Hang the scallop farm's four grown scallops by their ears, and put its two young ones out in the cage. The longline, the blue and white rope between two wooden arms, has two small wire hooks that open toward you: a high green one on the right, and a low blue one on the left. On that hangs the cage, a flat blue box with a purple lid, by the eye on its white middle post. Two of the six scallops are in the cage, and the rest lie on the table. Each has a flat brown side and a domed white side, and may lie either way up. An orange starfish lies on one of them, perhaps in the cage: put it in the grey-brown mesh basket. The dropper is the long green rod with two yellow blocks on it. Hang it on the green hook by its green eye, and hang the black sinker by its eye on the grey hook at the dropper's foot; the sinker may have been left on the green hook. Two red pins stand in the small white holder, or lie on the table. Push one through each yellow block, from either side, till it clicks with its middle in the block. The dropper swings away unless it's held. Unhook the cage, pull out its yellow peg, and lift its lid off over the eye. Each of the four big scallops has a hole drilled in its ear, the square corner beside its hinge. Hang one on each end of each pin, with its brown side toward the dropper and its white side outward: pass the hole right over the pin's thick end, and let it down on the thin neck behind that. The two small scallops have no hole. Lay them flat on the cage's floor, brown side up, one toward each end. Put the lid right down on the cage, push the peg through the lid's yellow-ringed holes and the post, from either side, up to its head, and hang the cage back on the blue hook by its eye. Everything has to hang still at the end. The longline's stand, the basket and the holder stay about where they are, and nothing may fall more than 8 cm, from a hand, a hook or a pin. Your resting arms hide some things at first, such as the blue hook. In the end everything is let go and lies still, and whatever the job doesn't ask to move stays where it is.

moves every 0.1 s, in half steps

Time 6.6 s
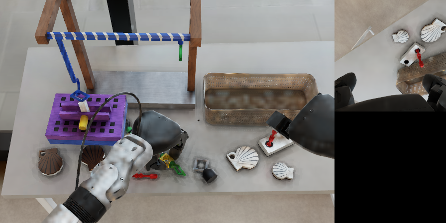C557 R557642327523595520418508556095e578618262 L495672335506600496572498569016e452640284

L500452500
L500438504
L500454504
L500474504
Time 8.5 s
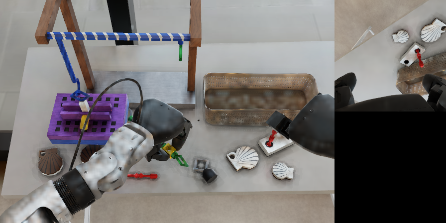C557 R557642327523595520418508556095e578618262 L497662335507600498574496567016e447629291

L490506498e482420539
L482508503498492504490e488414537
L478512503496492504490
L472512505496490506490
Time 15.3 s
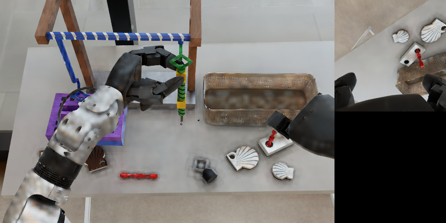C557 R557642327523595520418508557095e578618262 L503622350600502497503497600016e448629292

hold
hold
R484510497498486500460
R468522496498470500460
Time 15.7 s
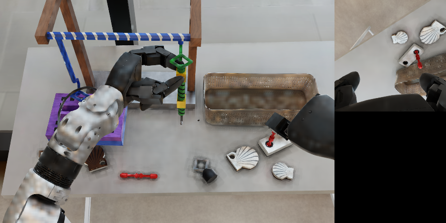C557 R556642327522595520417507555087e578618262 L503622350600503498503497600016e448629292

R458530494496460498460
R458536492496458496472
R455536490494458496483
R455536490494458498492
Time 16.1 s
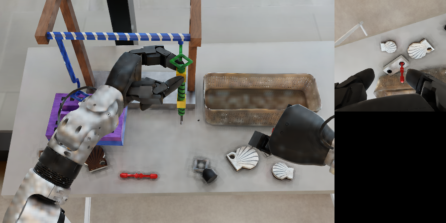C557 R549647326517596524406508533046e576619266 L503622350600502498503497600016e448629292

R455534490494456498500
R457536490494456498500
R457534490496458496500
R457538488494458496500
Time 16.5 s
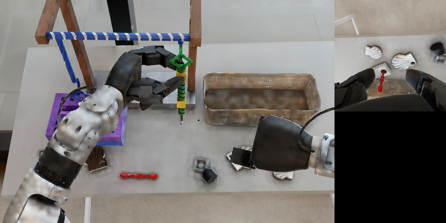C557 R540653325511596525401509508044e573621272 L503622350600503498503497600016e448629292

R455536490494458498500
R457534490494458496500
R459536488494458496500
R459536488496456496500
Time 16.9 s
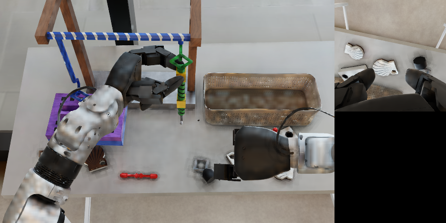C557 R531658323504597525403509480044e568622280 L503622350600503498503497600016e448629292

R463536490496460496500
R470532491496466494500
R476526493496472496500
R488516497498482496500
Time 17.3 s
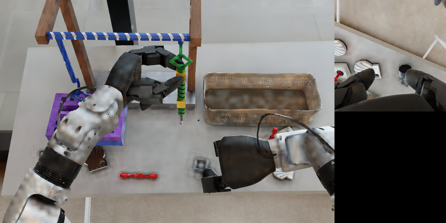C557 R526663322500597523408509461044e563622285 L503622350600503498503497600016e448629292

R488512497498486498500
R486510499500486498500
R482508499500484498500e487482519
R486508499500484498500e487478521
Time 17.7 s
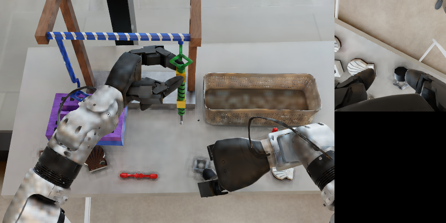C557 R524665322500597523412510454044e560621287 L503622350600503498503497600016e448629292

R484510495498486500500
R484512495496486500500
R486508497498490500500
R494504500500494498500
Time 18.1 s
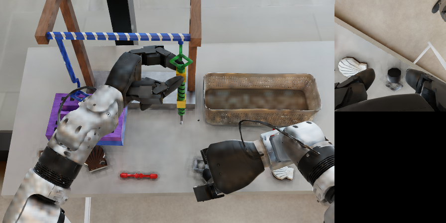C557 R521667321497598521415509448044e558620289 L503622350600503498503497600016e448629292

hold
hold
hold
hold
hold
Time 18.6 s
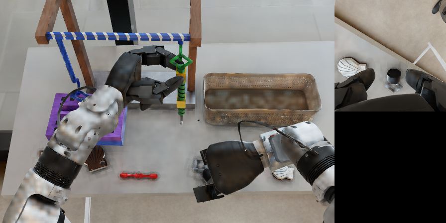C557 R521667321498598521415509448044e558619289 L503622350600503498503497600016e448629292

hold
hold
hold
R489506513
R479512523
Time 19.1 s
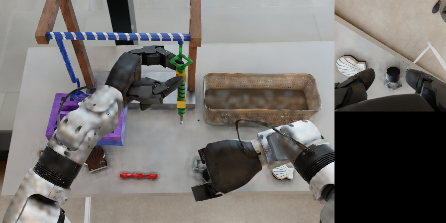C557 R519667322497598521416509447044e556619290 L503622350600503498503497600016e448629292

R477514527
R491520522
R497520516
R501518512
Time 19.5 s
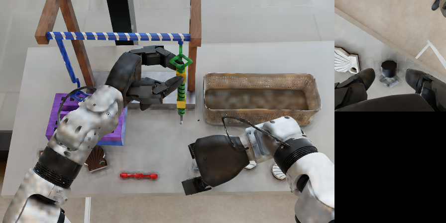C557 R516669326497598521416509447044e549620293 L503622350600503498503497600016e448629292

R502516510502500496500e479490511
R502516508e480492509
R502518504
R504520502
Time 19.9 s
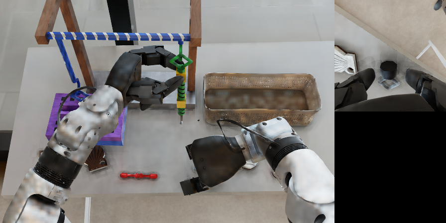C557 R515672327498598522417510445044e545619295 L503622350600503498503497600015e448629292

R506514504
R506510502
R510506500
R506504498
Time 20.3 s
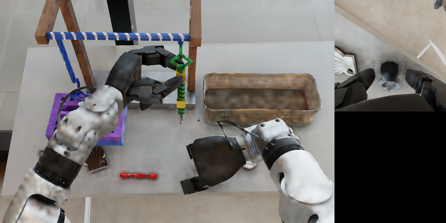C557 R516673328497597522416510446044e543620295 L503622350600503498503497600015e448629292

R504504498
R504504498
R504504498
R502504498
R504504500
hold
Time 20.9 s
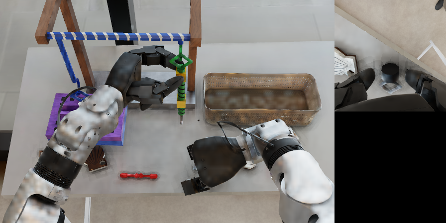C557 R516673327498598522416511446044e543620295 L503622350600503498503497600015e448629292

hold
hold
R498500500500500500460
R500500500500500500460
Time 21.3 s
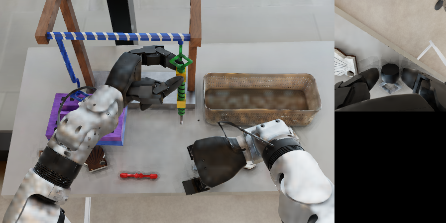C557 R516674327498598522416510446032e543620295 L503622350600503498503497600015e448629292

R500500500500500500471
R500500500500500500479
R500500500500500500479
R500500500500500500479
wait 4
R500482500
R498464500
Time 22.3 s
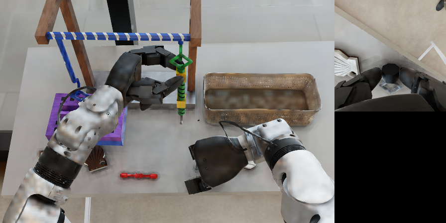C557 R518673327500598522416512447024e545620295 L503622350600503498503497600015e448629292

R492450502508502504490
R478446505514502509490
R476456509525506513490
R468470508529508515490
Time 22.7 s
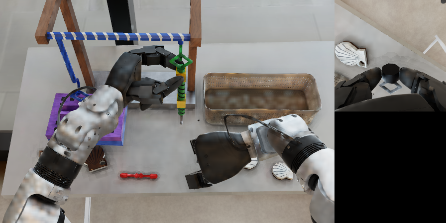C557 R517667328500595530414515451024e554617292 L503622350600503498503497600015e448629292

R467474512537510518490
R467474518539512518490
R469474522543514520490
R469474522543514520490
